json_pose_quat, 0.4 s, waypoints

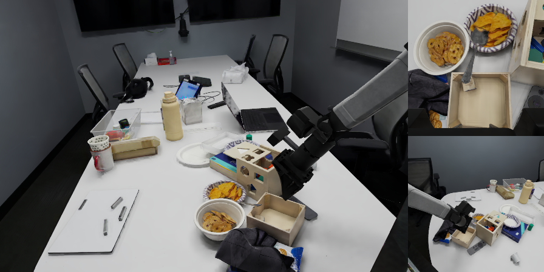R 379 -26 131, 53 23 -81, 18 -97 -15, 38. Camera 82 549 618, 67 -61 -42, -70 -71 -8
{"arm": {"position": [0.379, -0.026, 0.131], "rotation": [0.101, -0.950, -0.066, -0.287], "gripper": 0.038}}

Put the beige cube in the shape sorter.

{"arm": {"position": [0.371, 0.003, 0.103], "rotation": [0.133, -0.933, -0.112, -0.314], "gripper": 0.040}}
